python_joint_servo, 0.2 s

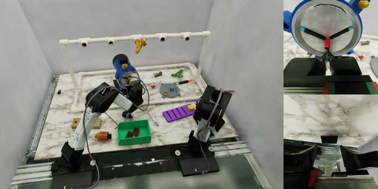R joints -40 75 36 -50 1 -53, 102 -427 39, 0 -1 -100, 22 -97 1, 84. L joints -49 136 77 57 -61 -4, 472 -10 100, 98 21 0, 21 -98 4, 6. Camera -425 22 886, 71 -9 -70, -12 -99 0
right.servo_j([-0.705, 1.310, 0.622, -0.874, 0.012, -0.917])
right.gripper.move(0.084)
left.servo_j([-0.862, 2.370, 1.351, 0.992, -1.072, -0.064])
left.gripper.move(0.006)

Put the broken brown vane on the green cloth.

left.servo_j([-0.863, 2.381, 1.352, 0.999, -1.073, -0.057])
left.gripper.move(0.000)
